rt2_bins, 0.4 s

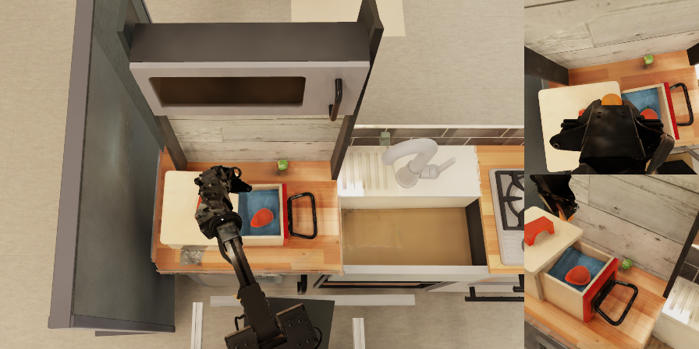R 274 89 175, 38 -3 -93, -14 -99 -2, 26. Camera 1 -1 1062, 31 3 -95, 2 -100 -2

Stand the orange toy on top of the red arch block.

0 110 149 127 129 126 137 255
